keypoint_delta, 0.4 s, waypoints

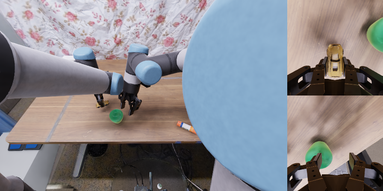R -89 519 403, -24 93 -28, 71 -3 -71, 52. L -235 551 477, 0 100 0, 36 0 -93, 26. Camera 620, -1 72 69, 100 1 0

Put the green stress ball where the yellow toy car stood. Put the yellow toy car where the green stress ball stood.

R579503500541496425573493511 L546502554502500534500500469
